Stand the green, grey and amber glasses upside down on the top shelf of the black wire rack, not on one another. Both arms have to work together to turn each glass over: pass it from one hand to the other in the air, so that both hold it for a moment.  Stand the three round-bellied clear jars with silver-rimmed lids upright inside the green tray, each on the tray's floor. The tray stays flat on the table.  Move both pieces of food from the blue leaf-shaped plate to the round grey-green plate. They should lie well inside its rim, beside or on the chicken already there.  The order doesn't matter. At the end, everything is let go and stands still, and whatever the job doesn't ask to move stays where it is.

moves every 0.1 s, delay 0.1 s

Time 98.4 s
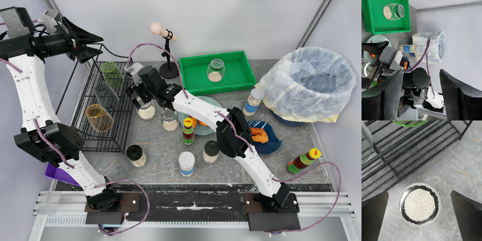C560 R451679390434548557565499576087 L433613390570530565539408501048

R504506498
R503503499
R503502499
R502501499
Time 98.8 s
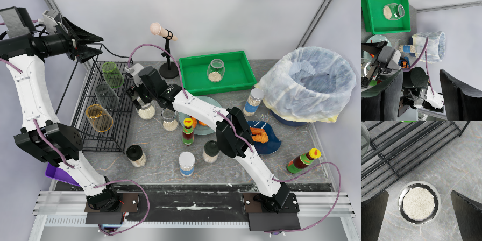C560 R451680390435549557565499576087 L433613390570530565539408501048

R502500499
R502498499
R502498499
R502498500
R501498499
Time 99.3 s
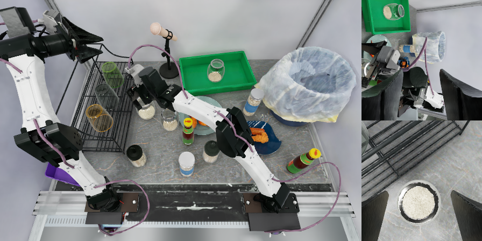C560 R451681390435550557566499576087 L433613390570530565539408501048

R501497500
R501497500
R501497500
R501497500
R501497500
R501508499
R500516498
R500518498
R499512499
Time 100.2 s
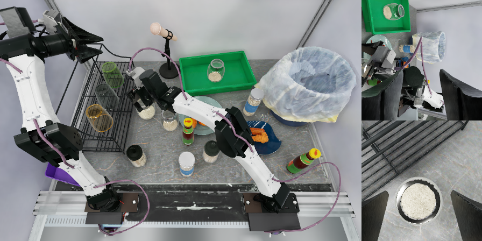C560 R452686389436552556566499575087 L433613390570530565539408501048

R496504501502500503500
R496505501502500503500
R496505501
R497503500
